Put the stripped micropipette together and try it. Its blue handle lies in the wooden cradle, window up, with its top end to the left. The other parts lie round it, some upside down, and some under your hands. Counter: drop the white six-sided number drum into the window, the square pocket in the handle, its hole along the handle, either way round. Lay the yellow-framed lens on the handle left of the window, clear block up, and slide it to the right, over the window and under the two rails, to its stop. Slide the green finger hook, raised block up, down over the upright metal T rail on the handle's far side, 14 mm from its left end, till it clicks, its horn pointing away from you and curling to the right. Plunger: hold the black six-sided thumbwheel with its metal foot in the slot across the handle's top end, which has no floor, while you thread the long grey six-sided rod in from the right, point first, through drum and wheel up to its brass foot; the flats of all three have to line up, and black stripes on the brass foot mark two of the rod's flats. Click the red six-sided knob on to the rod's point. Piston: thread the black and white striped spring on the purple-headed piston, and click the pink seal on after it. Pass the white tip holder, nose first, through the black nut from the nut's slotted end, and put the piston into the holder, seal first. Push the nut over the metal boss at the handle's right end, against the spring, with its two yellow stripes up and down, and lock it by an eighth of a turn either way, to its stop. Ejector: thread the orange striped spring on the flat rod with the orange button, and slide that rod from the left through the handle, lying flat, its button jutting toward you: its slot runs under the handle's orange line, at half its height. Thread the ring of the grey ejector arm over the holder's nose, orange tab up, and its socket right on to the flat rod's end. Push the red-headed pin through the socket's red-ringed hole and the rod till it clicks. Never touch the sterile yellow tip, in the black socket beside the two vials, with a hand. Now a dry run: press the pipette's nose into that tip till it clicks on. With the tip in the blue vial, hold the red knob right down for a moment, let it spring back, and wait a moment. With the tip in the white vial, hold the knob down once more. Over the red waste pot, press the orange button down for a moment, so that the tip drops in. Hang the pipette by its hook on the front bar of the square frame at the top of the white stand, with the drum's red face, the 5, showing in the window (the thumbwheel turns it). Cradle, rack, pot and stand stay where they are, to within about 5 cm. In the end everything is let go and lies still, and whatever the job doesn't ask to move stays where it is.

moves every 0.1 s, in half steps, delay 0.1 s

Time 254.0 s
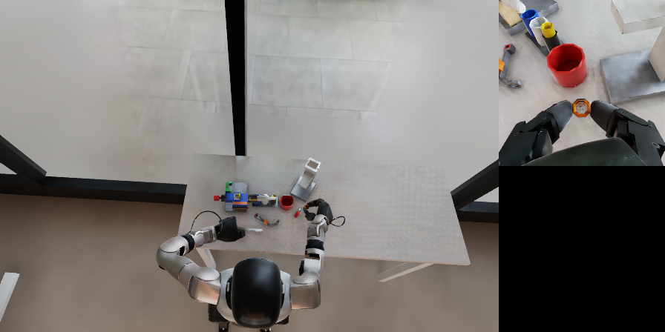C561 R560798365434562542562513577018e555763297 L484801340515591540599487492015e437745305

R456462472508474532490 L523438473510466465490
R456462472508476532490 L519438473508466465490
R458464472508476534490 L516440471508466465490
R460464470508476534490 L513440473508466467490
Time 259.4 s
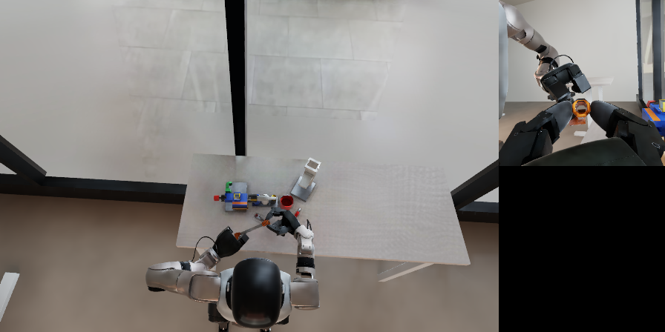C561 R520773340405476479476509597018e549769283 L490786328528581551585454526015e431747290

hold
hold
hold
hold
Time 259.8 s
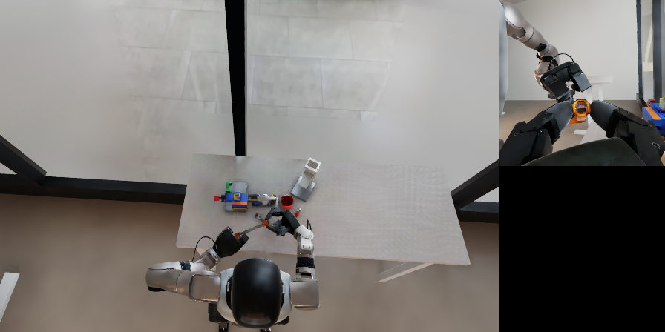C561 R519774340405476479476509597018e548769283 L490786328528581551585454526015e431747290

R494504498
R488506497
R484508495
R480512495
R478512493
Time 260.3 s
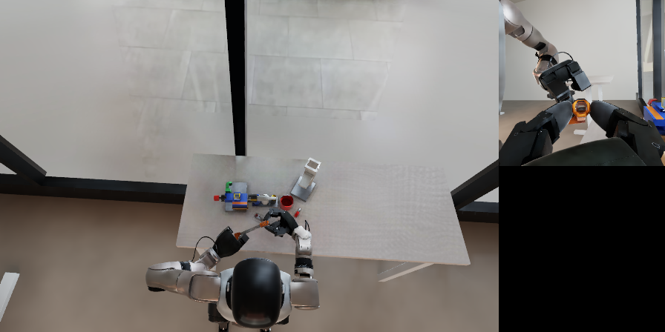C561 R517774340405476479477509597018e547770283 L490786328528581551585454526015e431747290

R476514493
R484510495
R484510495
R484510495
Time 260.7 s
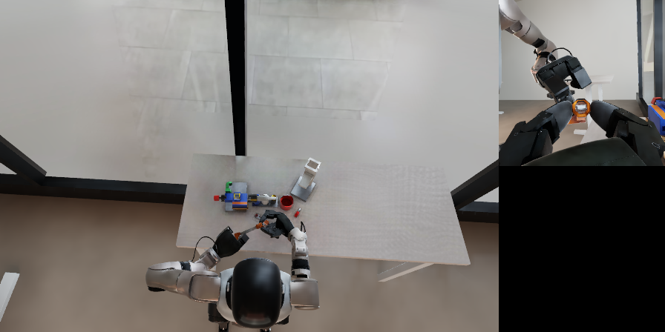C561 R514776339405477479477509597018e545770282 L490786328528581551585454526015e431747290

R484510495
R486508497
R486508495
R486510495
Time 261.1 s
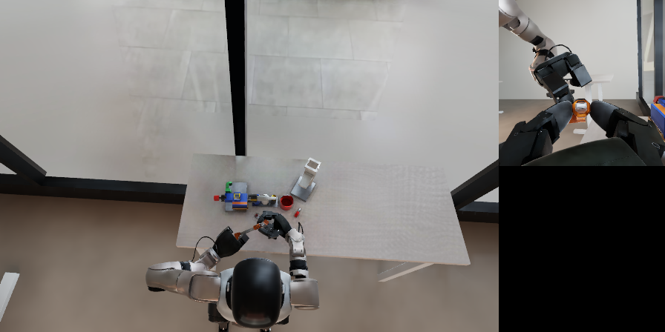C561 R511778338405477479477509597018e544770281 L490786328528581551585454526015e431747290

R484510495
R490506497
R494504498
R498502498
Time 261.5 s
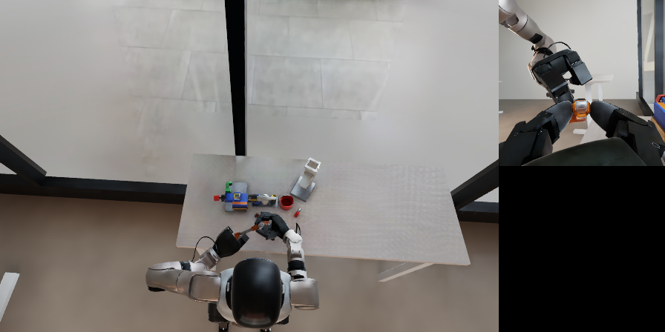C561 R510778338405477479477509597018e543770281 L490786328528581551585454526015e431747290

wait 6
R500502500498500502519
R500502500498500502519
R500500500500500502515
R500498500502500500509
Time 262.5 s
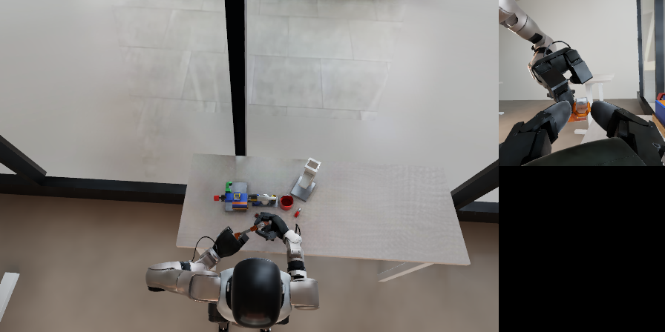C561 R509779337405477479477510597022e543770281 L490786328528581551585454526015e431747290

R500498500500500500507
R500498500500500500506
R500498500500500500506
R500500500500500500506
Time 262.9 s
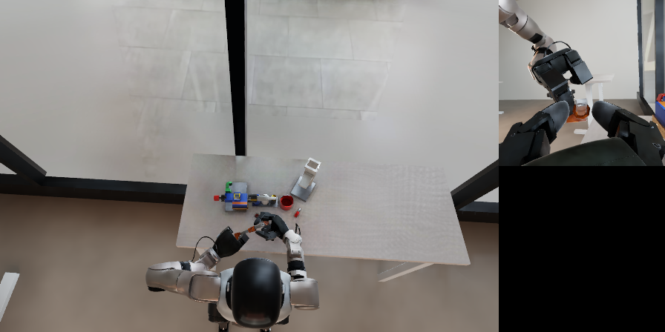C561 R509779337405477479477509597025e543770281 L490786328528581551585454526015e431747290

R508500502500500500505
R514502505500500500505
R524504507500500502505
R533506508500500502505
R546498507504502492505 L475496489498504506490
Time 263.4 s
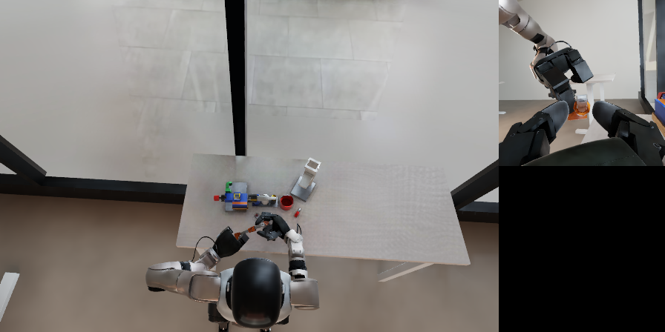C561 R511780338405476479476510596026e545770281 L490786328528581551585454526015e430746290

R556492507505504484505 L451494481497506512490
R564486504505506478500 L431492484497510514490
R568488500505506476500 L429492492495512512490
R568490498505506474500 L426494500495512512490
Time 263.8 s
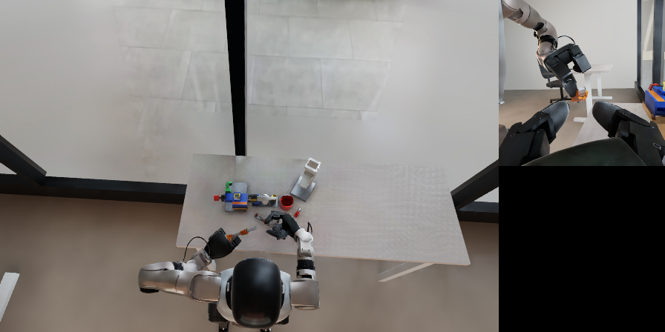C561 R521779338403486480478510597026e550769281 L480785326523584549589461523015e427738288

R568490498505506474500 L425494512495510512490
R568490498505508474500 L423496522495510514490
R570490498505508474500 L419498528495510514490
R572490498505508474500 L422498538495508514490
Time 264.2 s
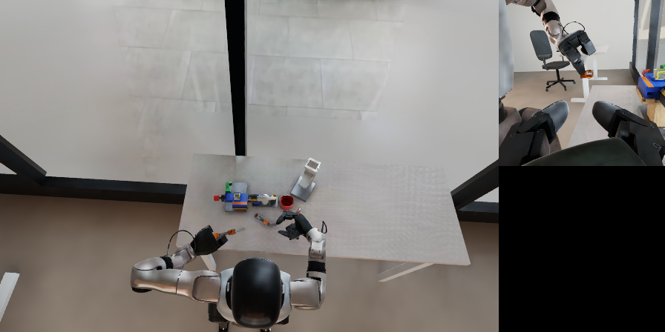C561 R532777337402502482483510598026e557768279 L467784328520587546594469516015e425728288

R574490496505508474500 L422498546495506516490
R574490496505508474500 L423496552495506516490
R574488496504508472500 L427496562497506518490
R574486496506508472500 L436498570497508518490
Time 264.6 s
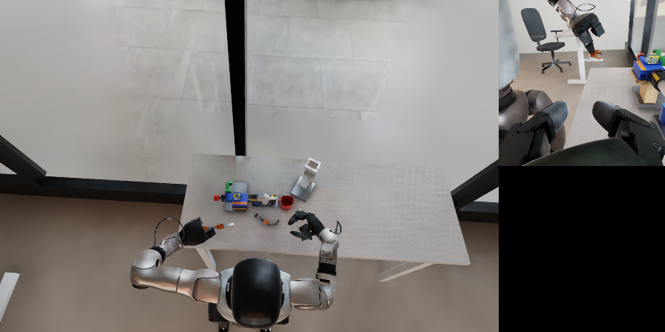C561 R543776336403517485487511599026e563765278 L455784336516589542597478511015e425726291

R574484494506508472500 L438498574497506518490
R552488497505506482500 L451496551497500514490
R540486498505506486500 L467496552499498512490
R534486498503506486500 L485494557499502512490
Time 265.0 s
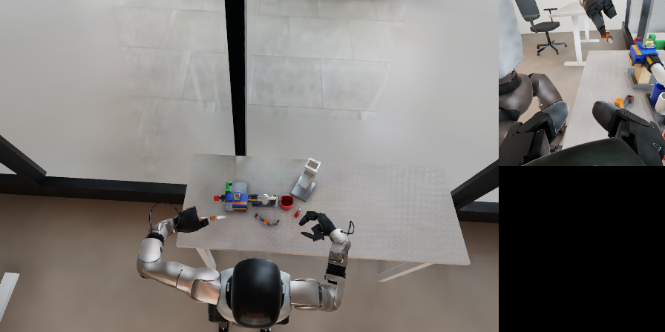C561 R552774335405529487490510599026e568762276 L448785346510592538599487505015e429730299

R536484496503506484500 L488492565501502512490
R534486498503506486500 L481494553499498512490
R528490498503506490500 L480494539500496508490
R522492501502506494500 L488492533502496508490
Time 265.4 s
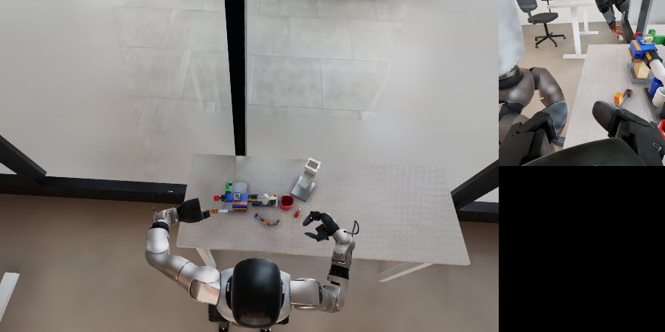C561 R555772334407535488491510599026e570761275 L449785354507593537600492500015e432732306

R518494501502506494500 L496492528502498506490
R516494501502504496500 L502492528
R516496501502504496500 L499492526502496504490
R516496501502504496500 L497490524504496504490
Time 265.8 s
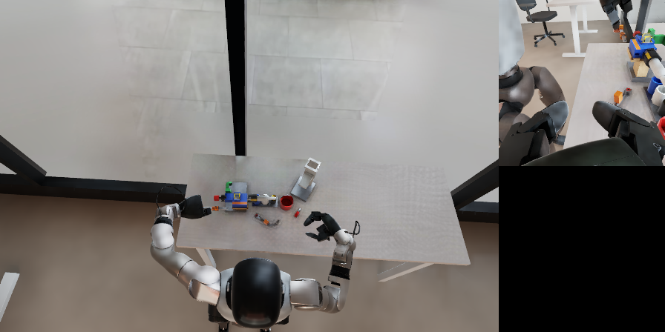C561 R556772334407536489492509599026e570761275 L450786358505593536600495499015e435733310

R512498501 L499488524504498504490
R508498502 L499490526
R504500500 L497488522
L493488516504496502490
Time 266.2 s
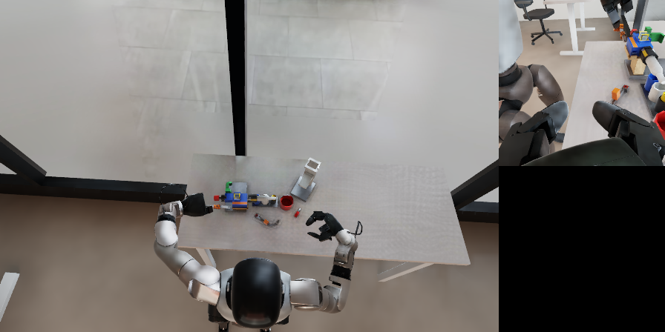C561 R557771334408537490493509599026e570760275 L451786360504593536600497498015e437734312

L493486512504496502490
L495486512504496500490
L495486512504496500490
L495486512504496500490
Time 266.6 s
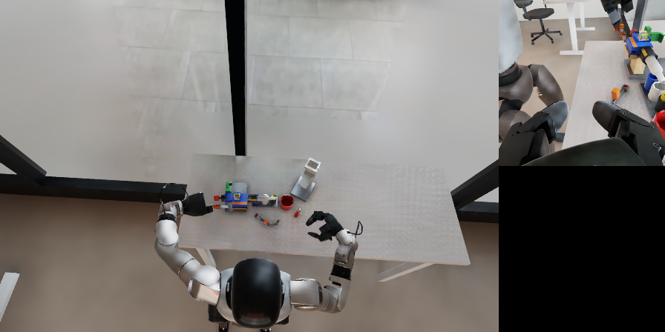C561 R557771334408537491493509599026e570760275 L451786360503593536600498498015e438734312

L495490510
L496492506
L498496504
hold
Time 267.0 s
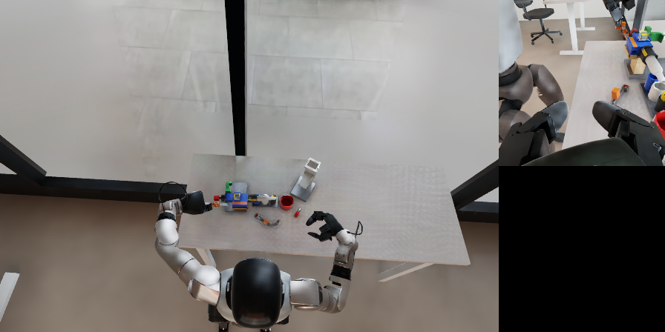C561 R557771334408537491493509599026e570760275 L450785361502593537600498499015e438734313

hold
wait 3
L506502500502498500490
L510504497
L514504497
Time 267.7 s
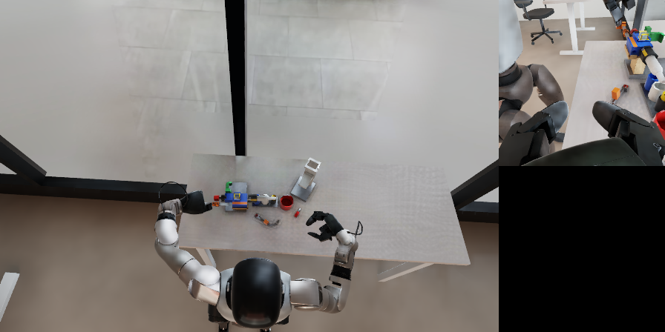C561 R557771334408537491493509599026e570760275 L451785361502593537600498500015e438733312

L512500499
L506500502
hold
hold
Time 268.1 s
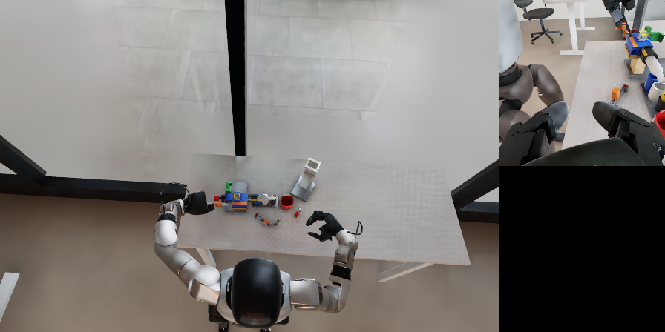C561 R557771334408537491493509599026e570760275 L453785361502593537600498500015e437733312

hold
L502500500504498500490
L504500500
L506500500
L504498502
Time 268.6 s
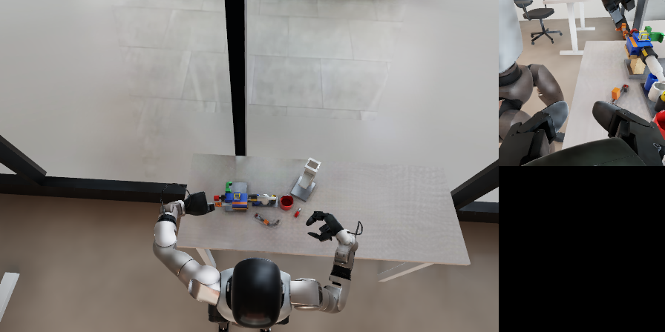C561 R557771334408537491493509599026e570760275 L453785361502592539600498500015e437734311

L502500500
L504500500
L504500500
L504498500
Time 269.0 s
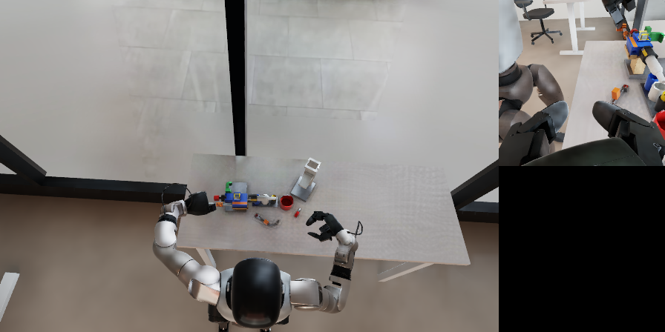C561 R557771334408537491493509599026e570760275 L454785361502592539600498500015e437734311

L504498500
L504500500
hold
hold
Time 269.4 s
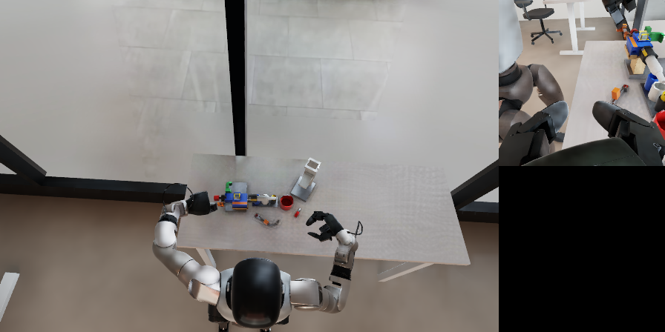C561 R557771334408537491493509599026e570760275 L455785361502592539600498501015e436734311

hold
hold
L506500500
L514500499
L524500499
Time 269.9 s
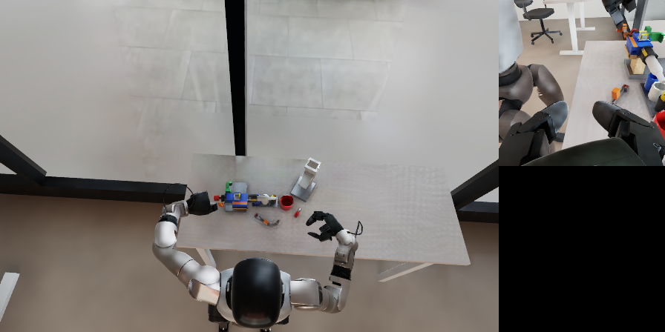C561 R557771334408537491493509599026e570760275 L457785361502592539600498501015e436734311

L530498498
L536498498
L538498500
L540498500
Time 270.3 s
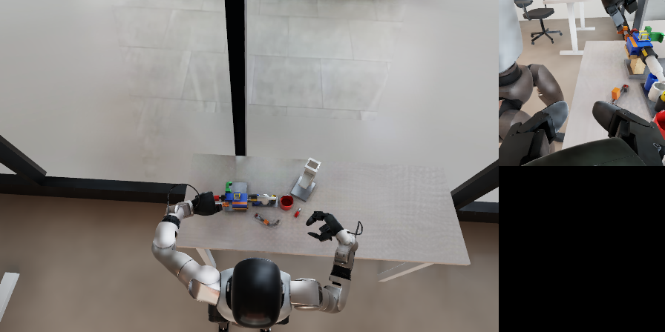C561 R557771334408537491493509599026e570760275 L461785361501592539600499501015e436734310

L538500500
L528500500
L526498501
L524498501
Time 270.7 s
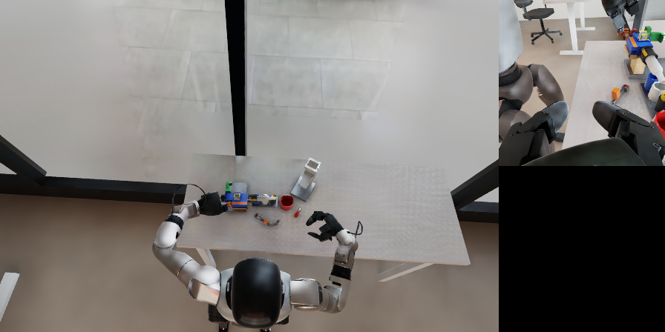C561 R557771334408537491493509599026e570760275 L466785361501592539600499501015e436734311

L526498501
L524498501
L524498501
L522498499502500498490
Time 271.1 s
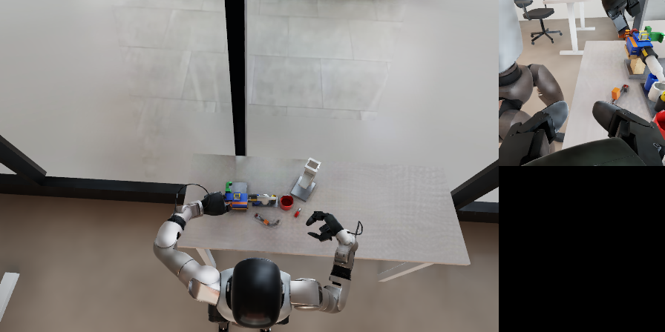C561 R557771334408537491493509599026e570760275 L469785361500592539600499501015e437735311

L520498499
L518498501
L514498501
L510498501
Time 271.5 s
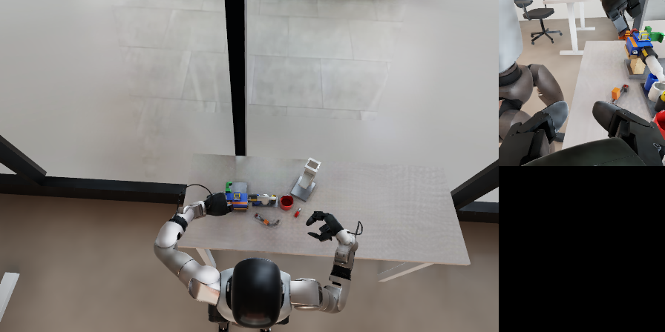C561 R557771334408537491493509599026e570760275 L472785361501592539600498502015e437735311

L508498502
L506498502
L506498500
L506498500
L506498500
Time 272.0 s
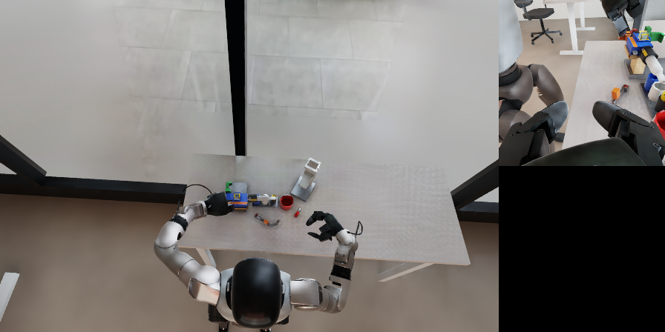C561 R557771334408537491493509599026e570760275 L472785361501592539600499502015e437735311

L504498500
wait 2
R486482507500510504500
R473464512500520506500
R451460521500530506500
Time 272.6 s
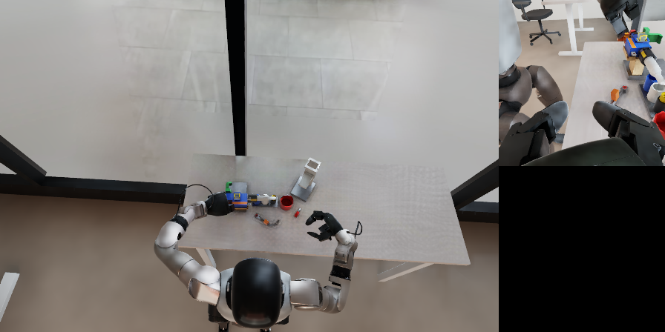C561 R555769335407536495498509600026e569761275 L473785361501592539600498502015e437735311

R437466528498534506500
R445480523496528504500
R445504523494524500500
R441528525494526496500
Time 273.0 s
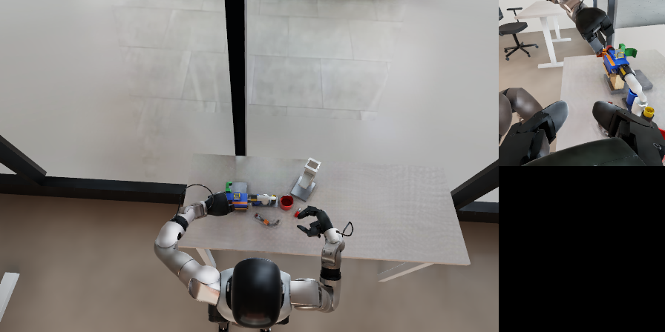C561 R547765339406533510514509599026e565764276 L473785361501592539600498502015e437735311

R439534525494524494500
R443544523493522488500
R447556521493522484500
R451558519495520484500
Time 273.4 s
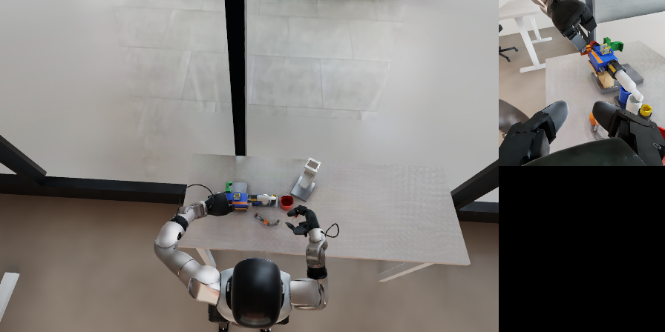C561 R536772344411538524531512594026e557768278 L473785361501592539600498501015e437735311

R457564518497516478500
R459570516497516474500
R461564514499512476500
R463560512501508476500
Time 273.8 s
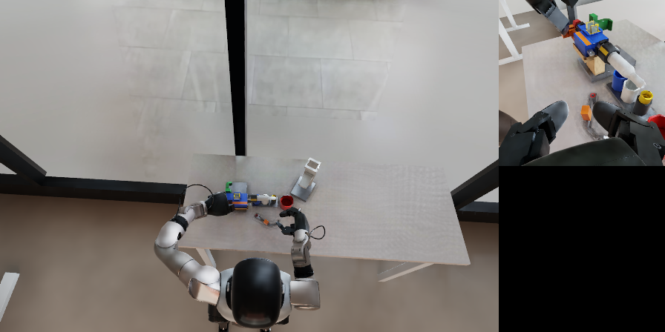C561 R530782347418547532542511590026e550770278 L473785361501592539600498501015e437735311

R468552510503504476500
R470546508503502480500
R472536506503502484500
R476524503503500488500
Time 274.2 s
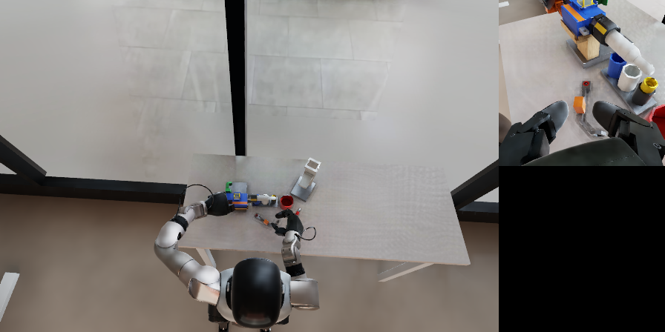C561 R527792349428558538549504587026e545771278 L473785361501592540600498501015e437735311

R478518503503498490500
R478516503503498490500
R478516503504498492500
R476512503506496492500
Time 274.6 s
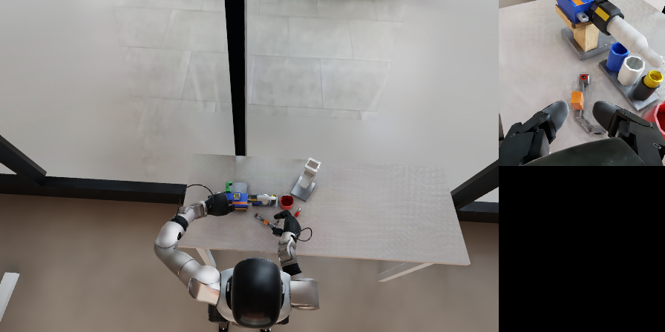C561 R526796349432562539550501586026e543771278 L473785361501592540600498501015e437735311

R476510505506496492500
R476510505506496492500
R478504503504496494500e498500508 Le502500502
R480500503504496496500
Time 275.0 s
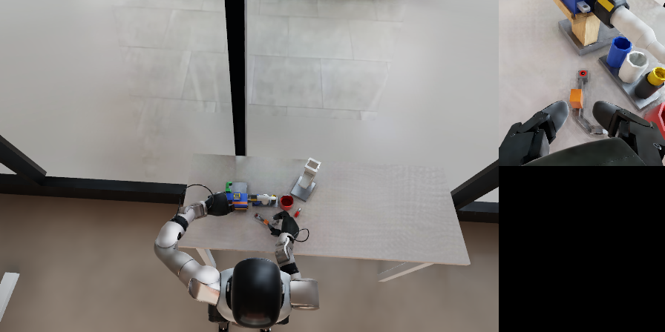C561 R525798350435564541551497586026e542771279 L473785361501592540600498501015e437735311

R478498503
R478498501
R478496501502494502500
R478494501502494502500
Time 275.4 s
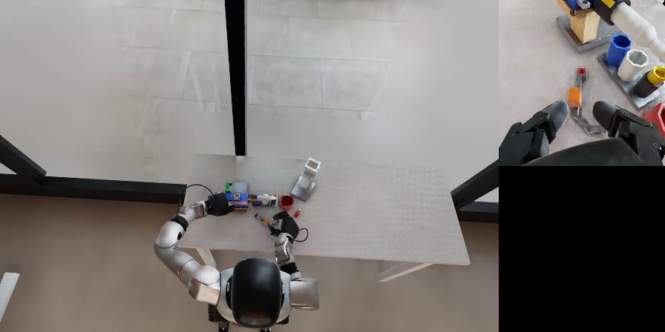C561 R525799350436565541551496586026e542771279 L473785361501592540600498501015e437735311

R480494501502494502500
R480494501
R486496501
R492496500
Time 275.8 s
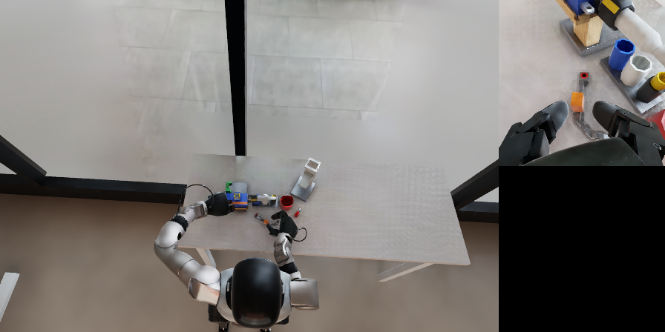C561 R523799350435564540549496587026e542771279 L473785361501592540600498501015e437735311

R496498500
hold
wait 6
R494510504
R488518507
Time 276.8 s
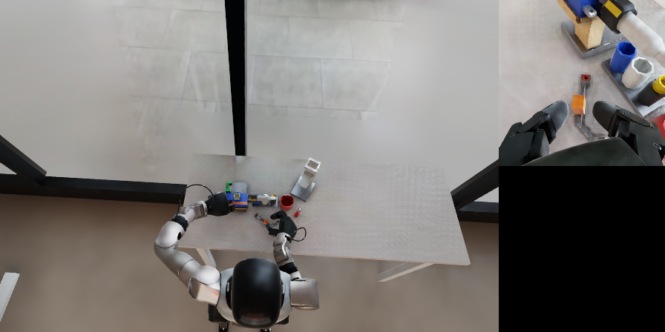C561 R522798350435564540549495587026e542771279 L473785361501592540600498501015e437735311

R492518504e498500508 Le502500502
R494518502
R494514502
R494516502
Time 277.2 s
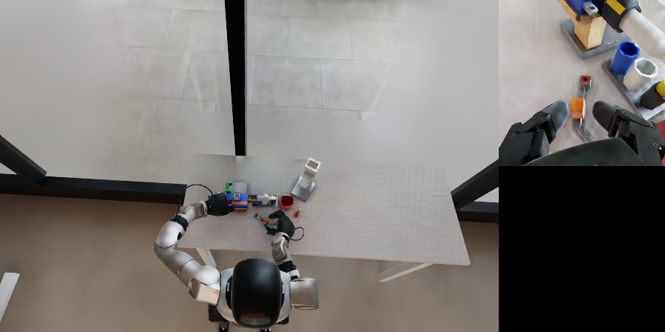C561 R521801351435564540549495587026e541770281 L473785361501592539600498501015e437735311

R496512500e502500504 Le502502500
R496512500
R494514502
R496514502
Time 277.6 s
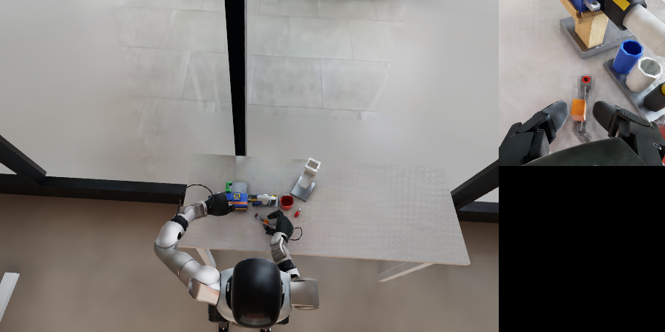C561 R520802351435564540549495587026e541770282 L473785361501592539600498501015e437735311

R496514502
R500508500e504500504 Le502500502
R498508500
R498506500
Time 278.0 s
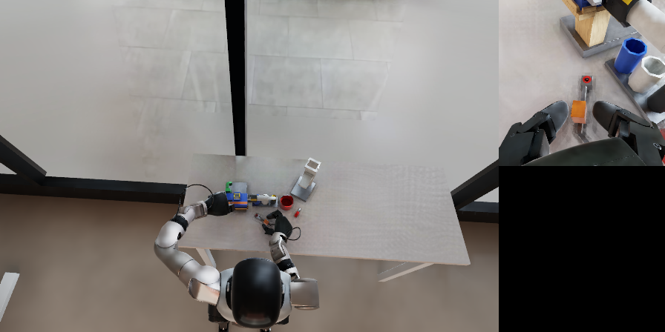C561 R519804352435564540549495587026e541770283 L473785361501592540600498501015e437735311

R500506500
hold
hold
hold
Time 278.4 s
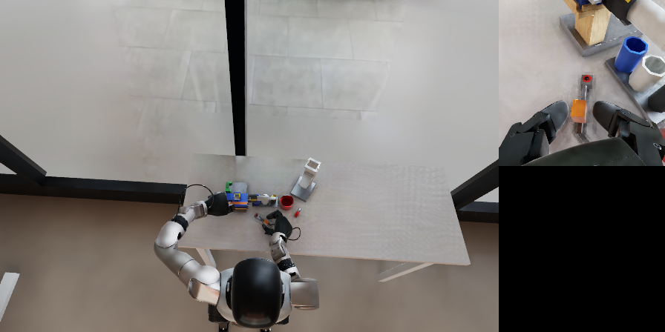C561 R519805352435564540549495587026e541770283 L473785361501592540600498501015e437735311

R500502500500500500471
R500502500500500500471
R500500500500500500483
R502500500500500500491
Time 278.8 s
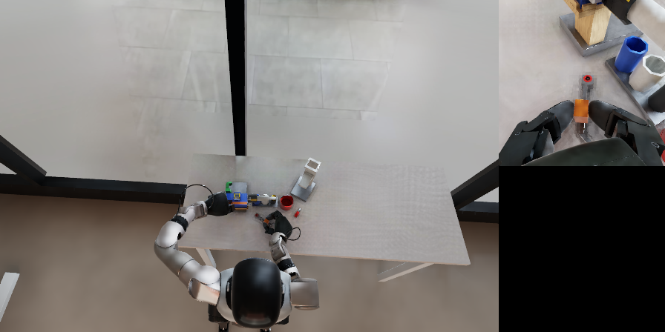C561 R519805352434564540549495587013e541770283 L473785361501592540600498501015e437735311

R500500500500500500491
R500500500500500500491
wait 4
R502478502496488500491
R506456504494476500491
R505434510494466502491
R503428512494462504491
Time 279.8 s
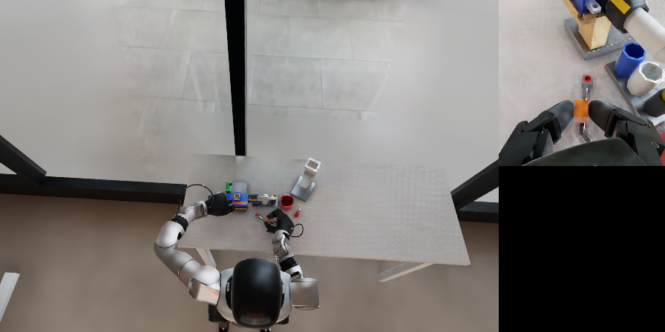C561 R520800353432565533541497591013e545769285 L473785361501592540600498501015e437735311

R503428514492460506491
R509430516490460505491
R515434523490460505491
R518438531490460507491
